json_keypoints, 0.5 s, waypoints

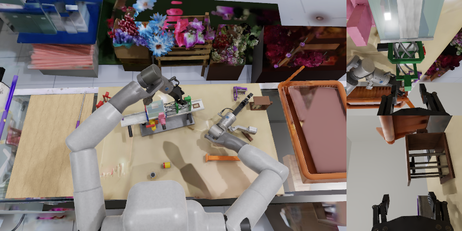R 583 -441 67, 70 -71 -2, -2 1 -100, 70. L 534 -97 197, 10 -51 -86, 98 20 0, 42. Camera 41 -40 1125, 40 -1 -92, -3 -100 -1
{"right": {"points": [498.9, -355.7, 69.3, 584.2, -441.1, 112.4, 582.6, -440.6, 22.4]}, "left": {"points": [521.6, -36.3, 300.0, 564.4, -90.6, 197.1, 503.4, -103.3, 197.3]}}

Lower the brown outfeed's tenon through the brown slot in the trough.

{"right": {"points": [499.6, -363.6, 68.2, 584.4, -448.9, 85.6, 583.8, -448.7, 47.4]}, "left": {"points": [519.9, -36.8, 301.0, 564.4, -90.9, 198.7, 503.2, -104.0, 198.1]}}
